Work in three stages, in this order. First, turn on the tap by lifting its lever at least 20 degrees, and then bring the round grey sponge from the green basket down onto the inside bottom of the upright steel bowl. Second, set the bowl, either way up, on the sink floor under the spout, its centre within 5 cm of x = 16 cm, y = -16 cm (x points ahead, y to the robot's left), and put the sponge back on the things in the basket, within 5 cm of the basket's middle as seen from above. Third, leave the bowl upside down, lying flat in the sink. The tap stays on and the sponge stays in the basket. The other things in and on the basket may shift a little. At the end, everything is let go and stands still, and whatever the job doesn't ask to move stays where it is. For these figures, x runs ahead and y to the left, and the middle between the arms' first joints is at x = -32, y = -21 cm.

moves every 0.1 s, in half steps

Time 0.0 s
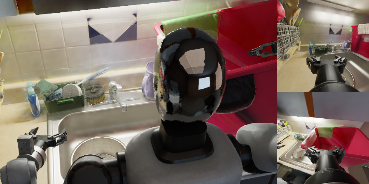C540 R595648479464558573590501543103e605613339 L424725473507528596600493494102e439730319

L519498523496498499500
L537496546492494498500
L559486563492496498491e394474547
L566488569490496498491e355442558
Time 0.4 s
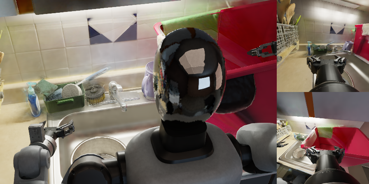C540 R595648479464558573590501543103e605613339 L429725481504532595600490499100e431730324

L568496569486496499488
L566494569488496497492
L566492569488496497490e406478636
L564496568488496497493e426482649
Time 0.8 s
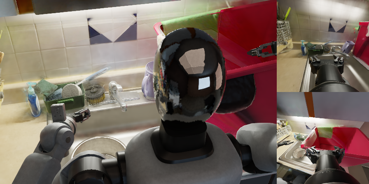C540 R595648479464558573590501543103e605613339 L442724495501541591599487505087e407723347

L560498568488494499490
L562502568488494497493
L568502569488494497490e506516658
L565506566486492497493e524514653
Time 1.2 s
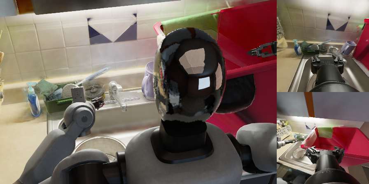C540 R595648479464558573590501543103e605613339 L456724510496550587598486512075e405726382

L567510565486494497490
L569514565489494495493
L567518563487492495489e552500619
L568522559486492497492e545482613
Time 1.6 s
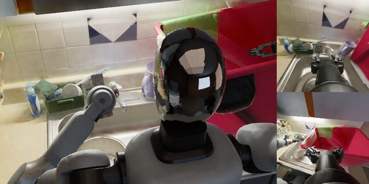C540 R595648479464558573590501543103e605613339 L469727521495557582597484518066e414730406

L564520560486492499489
L569526557484492496493
L556520552488492497492e512434589
L540516546490492500495e499424574
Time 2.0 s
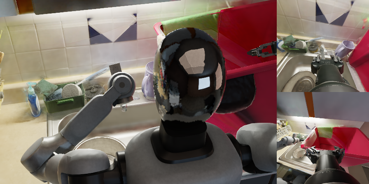C540 R595648479464558573590501543103e605613339 L483730532492564576596483524055e422722426

L518510527494496501500
L504504509
L498504500
hold
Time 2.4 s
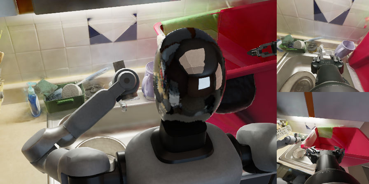C540 R595648479464558573590501543103e605613339 L485731536490566574595484526052e422717431

hold
L495512513500500500495
L492524525500500500495
L485532529500498500492e481472504
L487534530500498500494e478464507
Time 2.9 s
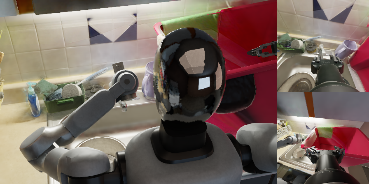C540 R595648479464558573590501543103e605613339 L485735539491566574595483526047e420715431

L482526533500500502492
L487526530500500502494
L490514518500498502488
L499506506500500500488e495486505
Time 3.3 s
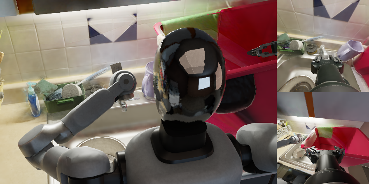C540 R595648479464558573590501543103e605613339 L482740545490566574595484527035e419713432

L504498501500500500488e495486505
L496496501500500502488
L500498500500500500488
L502500500500500500488
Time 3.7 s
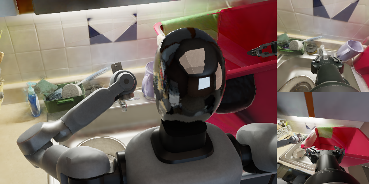C540 R595648479464558573590501543103e605613339 L482740545490566574595484527024e418711432

L502500500500500500488
L502500500500500500494
L500500500500500500494
L500500500500500500494
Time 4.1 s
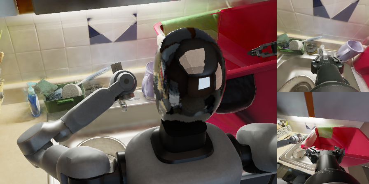C540 R595648479464558573590501543103e605613339 L482740545490566574595484527024e419710433

L500500500500500500504
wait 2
L499492504489500495500
L498484508478500491500
L494474517471500485500e504434542
L493470521467500484500e506418546
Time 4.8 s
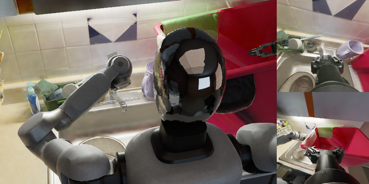C540 R595648479464558573590501543103e605613339 L482738546496579561594482529024e420703438

L488468526466500486500
L487470528466498486500
L487474528473498485500
L486478525478496489500e517428531
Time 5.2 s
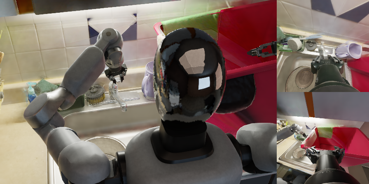C540 R595648479464558573590501543103e605613339 L481733549505591541592480533024e425692446

L490488516487498493519e504444517
L491494510498498500519
L498502501500500500515
L500500500500500500505
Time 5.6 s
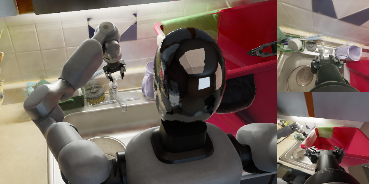C540 R595648479464558573590501543103e605613339 L479732551506592538592480535042e425685448

hold
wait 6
L499472487500500500507
L495442476500500500507
L467432474510508502517
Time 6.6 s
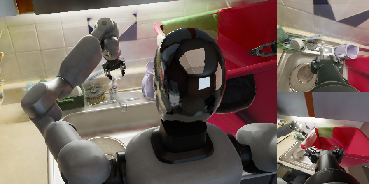C540 R595648479464558573590501543103e605613339 L479725548506592539592479534050e422682446

L437444469515514508514e424462447
L412488471520520511519e398452419
L406514480526526512512
L395540475523528516516
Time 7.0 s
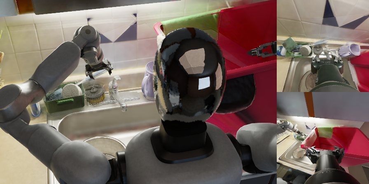C540 R595648479464558573590501543103e605613339 L461723544508585552597481517070e404671430

L395538475523528516511e427410392
L395538473523526516516
L398542472522526513511
L406540474522526511516e458514408
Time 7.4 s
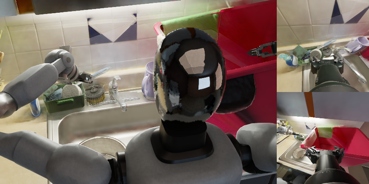C540 R595648479464558573590501543103e605613339 L442729540510576564599490497086e392663412

L403538477522524511511
L420532481519520508512
L434528483513516507508
L465514492505508503505
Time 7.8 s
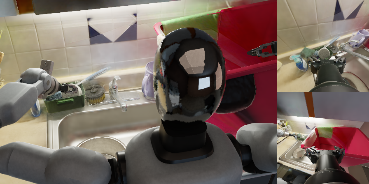C540 R595648479464558573590501543103e605613339 L425735536515567572598499481100e387666397

L484508496
hold
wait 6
L506520512504498499500
L511542525509496498500
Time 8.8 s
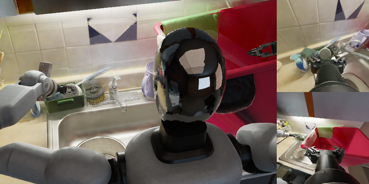C540 R595648479464558573590501543103e605613339 L424736537515566574598498481101e387667397

L512558529508496500500
L507556532506496499500
L504546534
L500540535502496500500
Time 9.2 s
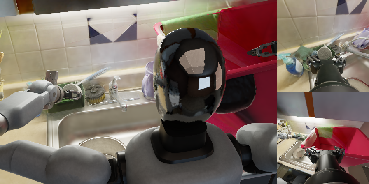C540 R595648479464558573590501543103e605613339 L428747545515562577598498483101e389671405

L498530534502498500494
L497532530500498502494
L493516519500498500488
L486504509501496502488
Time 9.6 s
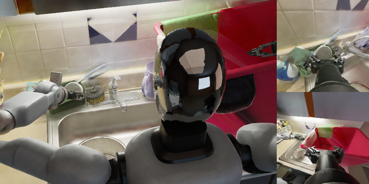C540 R595648479464558573590501543103e605613339 L431752549516562577598497482095e391672410

L479498503501496502488
L476498505501496502488
L474500504501496502488
L472500504501494504488
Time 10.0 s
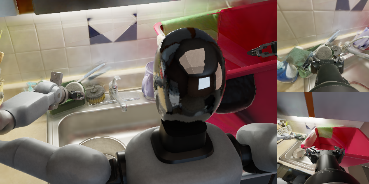C540 R595648479464558573590501543103e605613339 L431752549517561577598497481090e391672410

L472500506501494504494
L472500506501496504494
L472500506501496504494
L472500506501494504504
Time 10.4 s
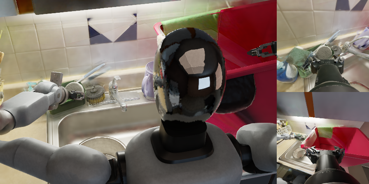C540 R595648479464558573590501543103e605613339 L431752549517562577598497481090e391672410

L472500504501494504500
L472500504501494504500
L472500506
L472500506
L472500504
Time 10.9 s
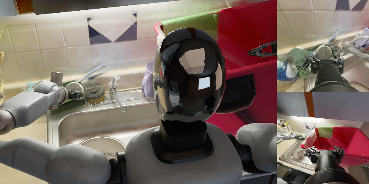C540 R595648479464558573590501543103e605613339 L431752549517562577598497481090e391672410

L483492492500498502514
L494484480500500500500
L495468462500500498510
L499458451
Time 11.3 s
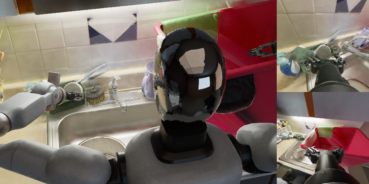C540 R595648479464558573590501543103e605613339 L429748544516562577598497482101e389671405

L492456463494490492500
L495462478489480485500
L499466496488476483500
L492474500486474482500
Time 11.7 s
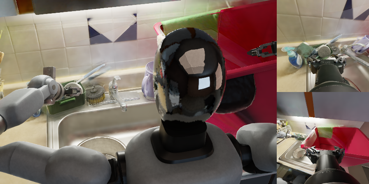C540 R595648479464558573590501543103e605613339 L428742540513566574599486495101e388669401

L492476506486476482500
L490476508488474483500
L488476506488474483500
L491476504486476482500
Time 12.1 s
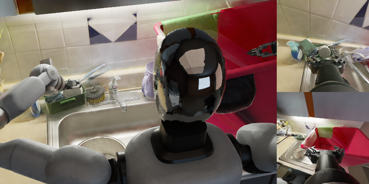C540 R595648479464558573590501543103e605613339 L427738541509573568594472517101e389668405

L488478506489478485500
L490482508492482490500e507478514
L493492503495490495500e504480509
L493494503
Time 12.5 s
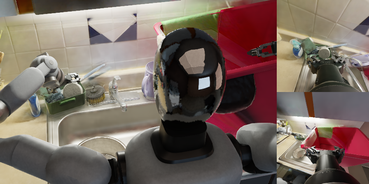C540 R595648479464558573590501543103e605613339 L426734542508576565590466528101e390665407

L492500498
L494500499
L496500499
L496500499
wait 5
L500524518506502499500
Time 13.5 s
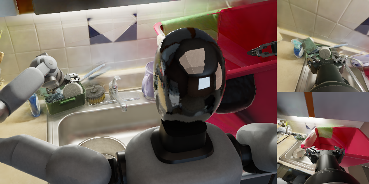C540 R595648479464558573590501543103e605613339 L426735543508575566590466528101e390665408

L500546535513502497500
L502564537509502496500
L503556538
L505542540502500500494
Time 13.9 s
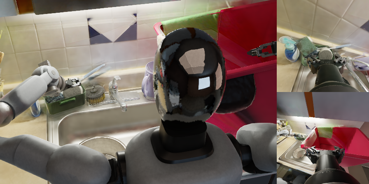C540 R595648479464558573590501543103e605613339 L426745551510571570590463525101e392669412

L503538538500500500494
L501524521500500500488
L498510508500500500488
L500502502500500500488
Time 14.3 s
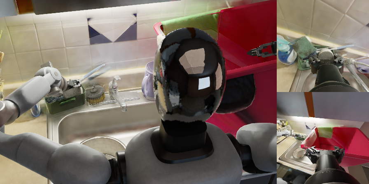C540 R595648479464558573590501543103e605613339 L426749554510571570589463525088e394671416

L502502500500502500488
L504502501500502500488
L502502500500500500488
L502502500500500500488
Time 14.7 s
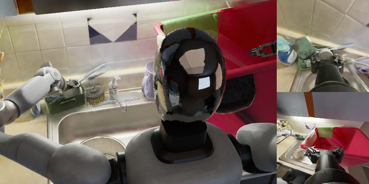C540 R595648479464558573590501543103e605613339 L426749554510571570590463525076e394671416

L504500501500500500488
L504500501500500500488
L502500500500500500494
L502500499500500500494
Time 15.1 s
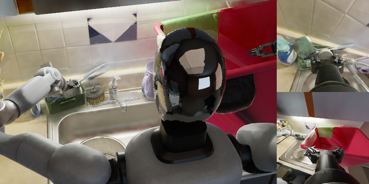C540 R595648479464558573590501543103e605613339 L426749554510571570590463525076e394671416

L502500499500500500494
L502468500500500500504
L500436500
L499404504
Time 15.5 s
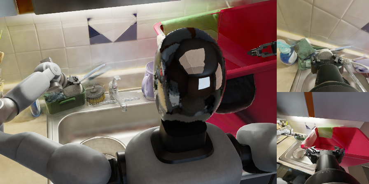C540 R595648479464558573590501543103e605613339 L427741554510571569590463525076e394668415

L498398501
L503408478
L509416455
L522458417496512509500
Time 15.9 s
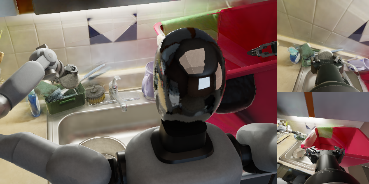C540 R595648479464558573590501543103e605613339 L427726550509571569589463526076e391664410

L536488398492522519500
L541512384486524523500
L546516383486526525500
L547522386484526525500
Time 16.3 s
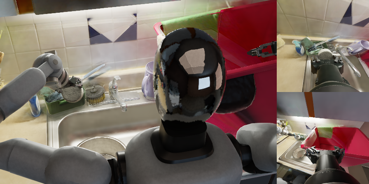C540 R595648479464558573590501543103e605613339 L435728525507580560598482512076e388661398

L544532389484526523500
L547548398483522521500
L543562403479520518500
L546580416476516513500e511464521
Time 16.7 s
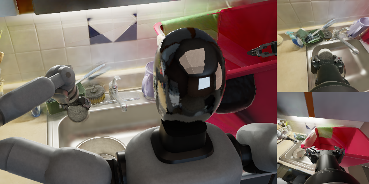C540 R595648479464558573590501543103e605613339 L444739505504588548600496499076e388656396

L543588430477512509500
L540602444478508507500
L538608453476506505500
L536608461477504503500
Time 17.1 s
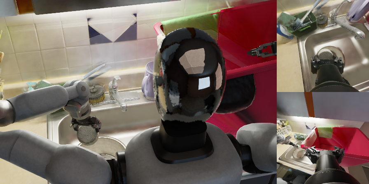C540 R595648479464558573590501543103e605613339 L452757494503594535600499493076e391654405

L531606466477500503500
L525588473481500502500e533498567
L517568481485500501500e530494554
L504534493494500501500
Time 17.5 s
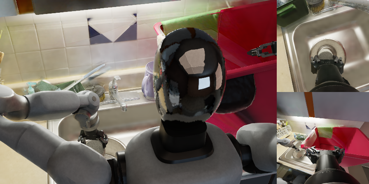C540 R595648479464558573590501543103e605613339 L458776488502598521600499492076e397655419

L496510499
L495498503
L497498503
L497498503
L497498503
L497498503
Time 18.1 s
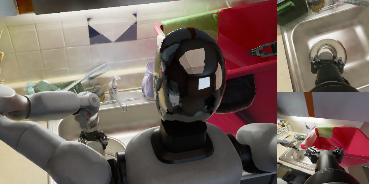C540 R595648479464558573590501543103e605613339 L458776488502598521600499492076e398655420

hold
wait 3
L505528497493500503500
L511554496485500503500
L516580493479500501500
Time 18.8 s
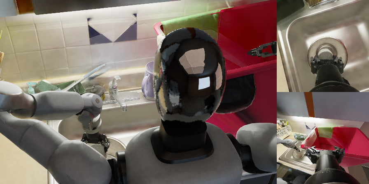C540 R595648479464558573590501543103e605613339 L460783488502599514600500492076e401657426

L511586496479498503500
L505572497485498503500e549514561
L504552501494500501500e539502542
L495534503
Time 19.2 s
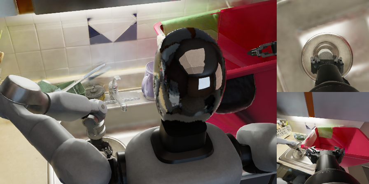C540 R595648479464558573590501543103e605613339 L461796487501600506600500493076e409660436

L498530500
L500528498
L502528499e524498522
L501520496e522492520
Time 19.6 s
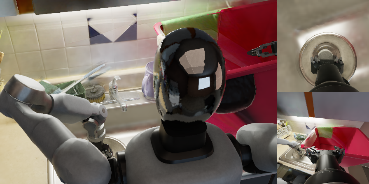C540 R595648479464558573590501543103e605613339 L461801489501600507600500493076e412661438

L498510489
L499506487
L501506488
L501506488
L501506488
L500506490
L500506490
L500504492
L500504492
L502504492
L502504492
L502504492
L501504494
L499504494
L499504494
L501504494
L501504494
L501502496
L501502496
L501502496
L501502496
L501502496
L501502496
L501502496
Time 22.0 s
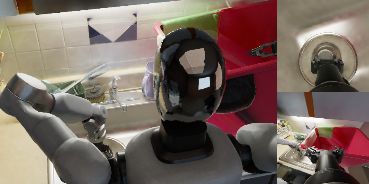C540 R595648479464558573590501543103e605613339 L461801488501600506600500493075e412660439

L499472496
L497440495
L496402507
L497380514
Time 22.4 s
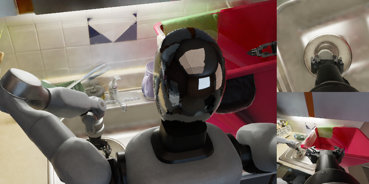C540 R595648479464558573590501543103e605613339 L460789485500600504600500493075e410653434

L493374521511498498500e485418451
L488376526515498497500e481422442
L476382533523496497500
L468386542530494497500
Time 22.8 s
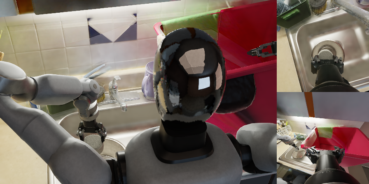C540 R595648479464558573590501543103e605613339 L456766490501599515600499495075e405640422

L463390545534494496500
L464390549536492496500
L462394555536492494500e467484412
L461396563536492494500e473492422
